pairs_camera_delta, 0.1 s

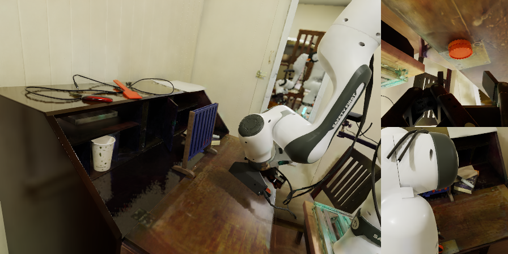R 300 205 765, 42 61 68, -57 -40 71, 52. Camera 430, 16 -93 -33

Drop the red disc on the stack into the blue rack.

position x=-3 y=+7 z=-1 rotation rx=-0.8 ry=-0.4 rz=+0.1 grip=+1
